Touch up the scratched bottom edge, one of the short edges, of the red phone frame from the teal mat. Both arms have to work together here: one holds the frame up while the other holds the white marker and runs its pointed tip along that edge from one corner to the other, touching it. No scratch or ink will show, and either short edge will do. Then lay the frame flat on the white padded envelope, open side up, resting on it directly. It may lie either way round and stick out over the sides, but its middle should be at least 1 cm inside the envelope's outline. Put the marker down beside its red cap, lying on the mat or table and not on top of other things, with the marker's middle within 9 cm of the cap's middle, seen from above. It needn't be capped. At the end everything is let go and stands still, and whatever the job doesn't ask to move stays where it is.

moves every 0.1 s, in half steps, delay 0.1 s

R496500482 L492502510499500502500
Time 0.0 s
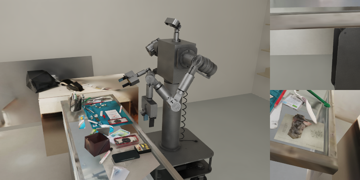C520 R465682795413537468456469584082e584658848 L522682598499600500466500594082e563655608

R487500465 L488504521499502504500
R486498452486516486500 L482504532497502507500
R486498446473532469500e429558439 L474506540496500509500
R487496437465538463500e417564407 L468508550496500511500
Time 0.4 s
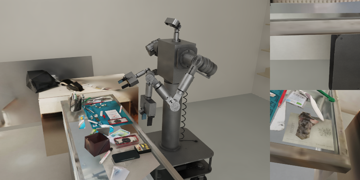C520 R464684789414544475462478590082e579663839 L518682603494600498465500594082e563657612

R488496436465538463500 L464508557496502511500
R488492436463540463490 L458510566495502513500
R490492434462542460490e410522353 L454510572494502517500
R493494433462542460490e401506371 L453512574494502517494e501510530
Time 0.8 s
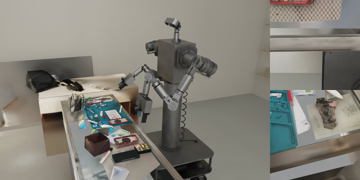C520 R463685776425565486490510599076e563673812 L508683615483598494464500593082e562659620

R490490434465540463493 L453512574494502515494e500508523
R495494434463540461490 L454512572493502514495
R497496433463540461492e404480436 L454512572494502515500
R500496436463540461491e402482465 L453514574494502515500
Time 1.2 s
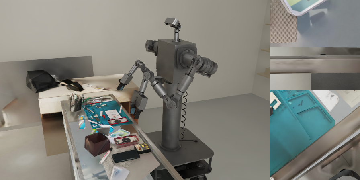C520 R463686762445582487529533590064e544671788 L497685631469595489464499593076e561661628

R498494442465540461492 L454514572492502516500
R503496441465540461490 L459516570493502514494e494498511
R506498438463540461493e442480485 L461518564493500512494e491494507
R510502440464540459491e452484493 L463516552493500512495
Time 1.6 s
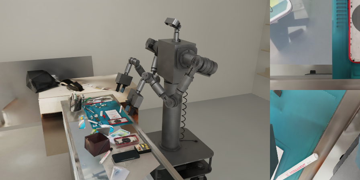C520 R465686749467592477565539565052e528667782 L486687647457589485464499593071e560661634

R508502443466542459492 L468518552496502511500
R511504442466542459492 L472520545495502509500
R514506439464540459495 L476518540495500509500
R513510443466538459500 L481518533496500505500
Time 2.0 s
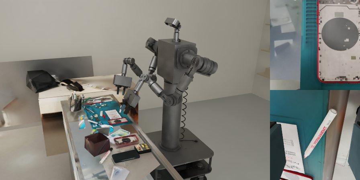C520 R468688736487591460592526530042e522665780 L478690658449584481464499593068e559660639

R511514447468538460500 L485520529497502501500
R507514458473532469500e510512514 L488518521
R505514470479524475500e509512516 L493516514
R501508485490512488500 L497510507
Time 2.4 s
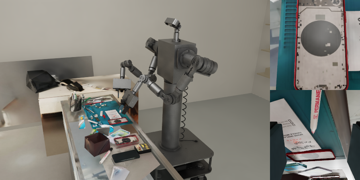C520 R471691726497582443600504501041e523666781 L474693664447582480464499593068e559659643

L502506501
R497498497 L503506499
L503506499
R499496497 L503504497
L503504499
L503504499
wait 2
R497514501500500500492 L490512498500500500514
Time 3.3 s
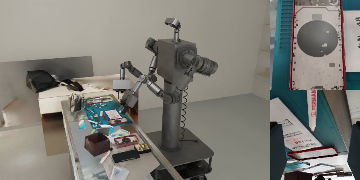C520 R471692725498581441600500498041e524667782 L474693665447582480464499593068e558659644

R496526500498502499492 L481522495500500500514
R496538494 L476532491500500500505
R496546488500502500500e498514540 L471540491
R499544487e493516547 L478542492
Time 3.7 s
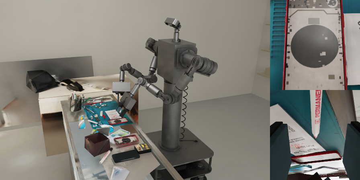C520 R470698723497579439600500496035e525668784 L469699664447582481465499594081e557658643

R498544493503502499500 L484540492
R500532496 L491532495
R503524499e493508531 L497526497
R500514500e491506531 L501514498
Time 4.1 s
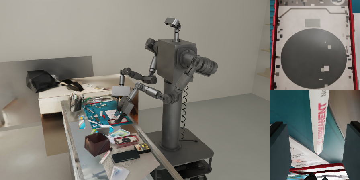C520 R469705721497579439600499494035e525670790 L466707663447582481465499594081e557658643

R500508506 L501504498
hold
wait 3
R501506496 L497504497
R501510492501498503500 L493510495
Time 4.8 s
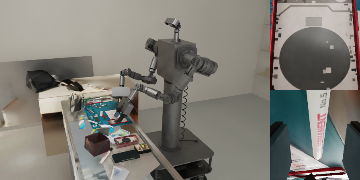C520 R469707721497580440600499494035e523671794 L466708663447582481465500594081e557658643

R501512496e488502526 L497512497
R501512498e483504534 L500510500
R500512506502500501487 L500508500
R501508503500500500487 L500506500
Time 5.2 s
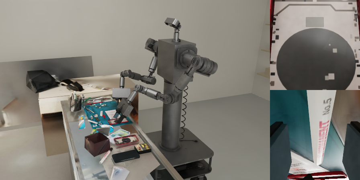C520 R469709720497580440600501495031e522671797 L465710662447582481465499594081e557658642

R500504500500500500473 L500502500500500500475
R500500500500500500476e491500514 L500502500500500500475
R500500500500500500491e491500514 L501502498500500500487
R499502504500500500491 L503502499498500499487
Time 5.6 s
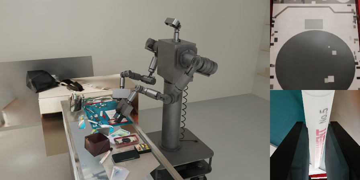C520 R470710720497580440600501495010e521671799 L465710663446582481465499594070e557658643

R500500500500500500491 L502500501498500499487
L500500500
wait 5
R496480499 L502484501500508500490
R493462497 L502468501500516500490
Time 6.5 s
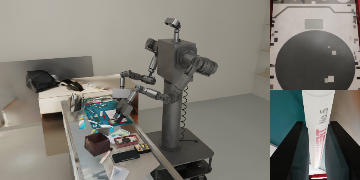C520 R470710721497580440600500495010e520671799 L465710662446582481466499594070e557658642

R471446487500494500491 L499464502500536500490
R455438479500486500491e409458492 L500464504500552500490
R434442467500482500491e392440485 L502464505499554502490
R418454463500480500491 L502464507499554502490e503496448
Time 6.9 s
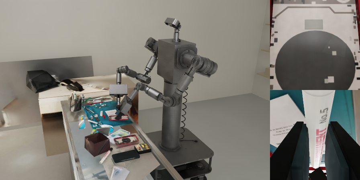C520 R463699717502580440600499502010e508664796 L466703664443582498496499600070e558659632

R428464454499482502491 L503464510500554500490e499492457
R439474452499486502491 L506466513500554500490
R461482451500490500491 L506468517499554502490
R474488454500492500491 L507472520500556500490
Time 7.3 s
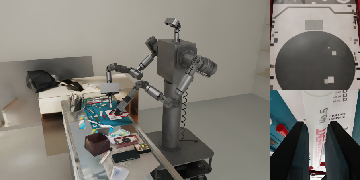C520 R449693707509580441599499515010e491650788 L467695668448582522539500592070e557656621

R488492463 L507478520500552500490e481474482
R496494475 L507482520499546502490e482480497
R500498487e491488501 L505490515500524500490
Re493494508 L501496503
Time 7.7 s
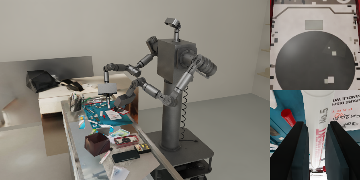C520 R447692700512580441598499518010e488642782 L469691672459582539569500572070e553650616

hold
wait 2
R501498498
R503498497
R503498497
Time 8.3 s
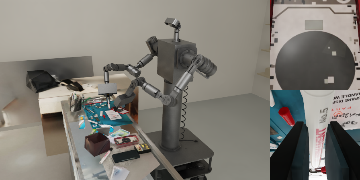C520 R447692700512580441598499518010e487642783 L469691672459582539570500572070e552650615

R503498497
R503498497
R503500497
R503500497e492496510
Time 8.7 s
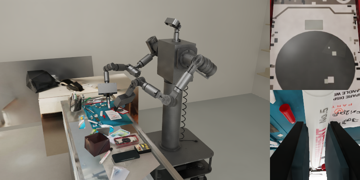C520 R447691700511580441598499518010e487642783 L469691672459582539570500572070e552650615

R504500495e491494512
R503502499
hold
R503500497
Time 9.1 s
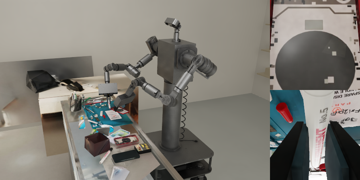C520 R448691699511580441598499518010e486641784 L469691672459582539570500572070e552650615

R503500497
R503500497
R503500497
R503500497
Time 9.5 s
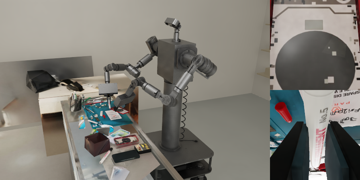C520 R448691699511580441598499518010e486641784 L469691672459582539570500572070e552650615

R503500497e493494508
R504500495e493494508
hold
hold
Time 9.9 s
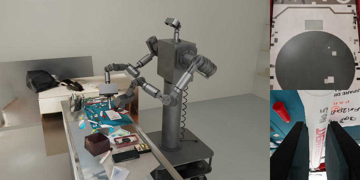C520 R449692698511580441599499517010e486641785 L470691672460583539570500572070e552650615

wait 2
R503500503
R508500507
R511500511
R512502513
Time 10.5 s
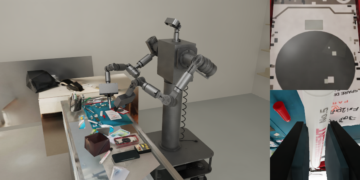C520 R449691699511580441599499517010e486642786 L470691672460583539570500571070e552650616

R515502512
R514502514
R514500514
R514500514
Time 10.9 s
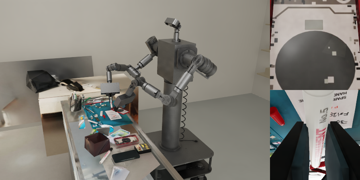C520 R452691702510580441599499517010e487646790 L470691672460583539570500572070e552650616

R514502514
R515502512
R515500512e500508523
R514500514e500508523
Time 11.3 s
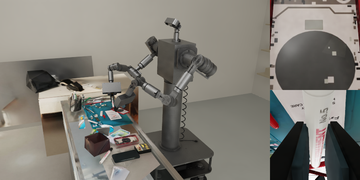C520 R455691705510580441599499516010e488649793 L470691672460583539570500571070e552650616

R511502515
R515502512
R516502508
R515500506
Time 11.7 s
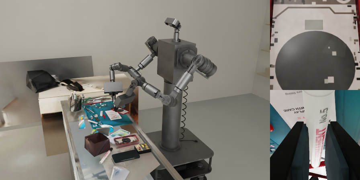C520 R458691708510580441599499516010e489651797 L470691672460583539570500571070e552650615

R514500503
R513500500
R507500498
hold
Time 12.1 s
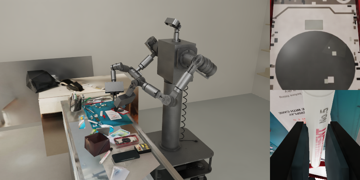C520 R460691709510580441599499516010e490652798 L469691672460583539570500572070e552650615

hold
hold
R499498521
R495496543
R489492553 L490502515500504500490
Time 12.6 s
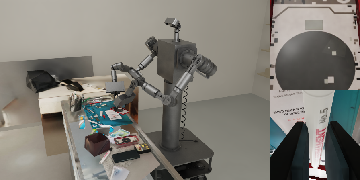C520 R461691711511580441598500518010e490653800 L469691672459582539569500572070e552649616

R488488555 L482502530
R491484546 L472506547500508500490
R492480538 L464510561500512500490
R494480528 L461520564500510500490e468472563
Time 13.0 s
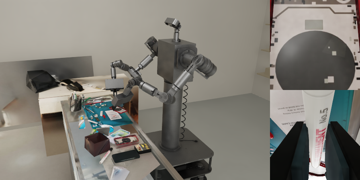C520 R459688722511580441598499518010e489653808 L464692680461582541573500568070e548646622

R495482519 L460532566502512501490
R496492509 L471542553500510500490
L480548537500506500490
L488546521
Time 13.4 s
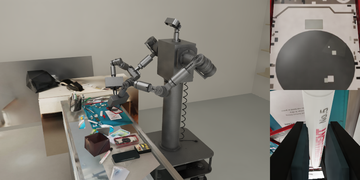C520 R459686725511580441598499518010e489653810 L457700692464582545578500562070e541640635

L495540513
L497530507
L499522502
L500514500
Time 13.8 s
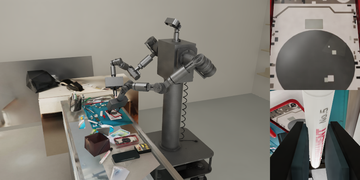C520 R459686725511580441598499518010e489653810 L455708695465582545579500562070e540637641

L502508501
L500502500498500499514
L501502498498500499513
L501502498500502500506
